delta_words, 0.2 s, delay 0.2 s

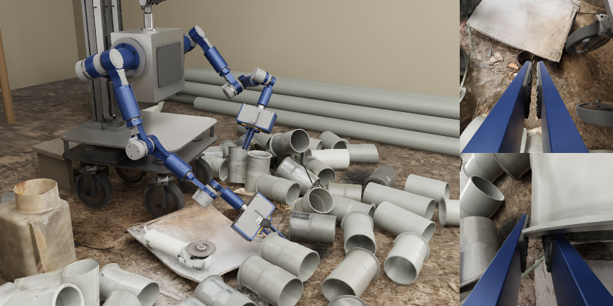R 181 863 1462, 76 64 -14, -59 57 -57, 13. L 65 650 1866, -37 81 -46, -89 -18 42, 4. Camera 967, 0 34 94, 100 0 0

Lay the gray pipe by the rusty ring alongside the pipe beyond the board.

R left 3 down 6 away 3 tipaway 0 close 13 L right 0 close 1
